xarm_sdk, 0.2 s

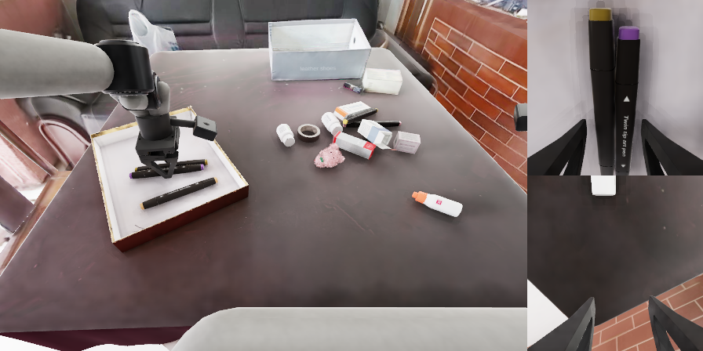R 324 -376 112, 3 4 -100, 87 -50 0, 43. L 464 263 18, 0 5 -100, -98 -18 0, 44. Base. Camera 65 59 399, 70 0 -72, 0 -100 0
right.set_servo_cartesian([323.8, -375.7, 111.8, 179.8, -2.9, 60.1])
right.set_gripper_position(410)
left.set_servo_cartesian([464.1, 262.8, 17.6, -179.7, 2.7, -79.7])
left.set_gripper_position(418)
base.move(0.0, 0.0, 0.0)

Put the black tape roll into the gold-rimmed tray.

right.set_gripper_position(414)
left.set_servo_cartesian([465.0, 262.6, 17.0, -179.6, 2.7, -79.8])
left.set_gripper_position(432)
